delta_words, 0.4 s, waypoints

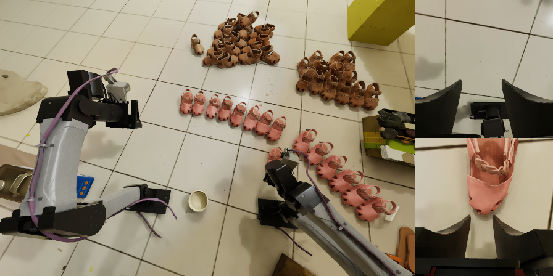R 275 693 67, 19 83 53, 94 1 -34, 38. L -325 500 251, 4 89 45, 100 0 -10, 68. Camera 728, -4 94 34, 100 4 0

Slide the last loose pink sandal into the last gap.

R right 5 down 7 away 26 tipaway 2 cw 2 tipright 1 close 1 L right 0 tipaway 0 open 1
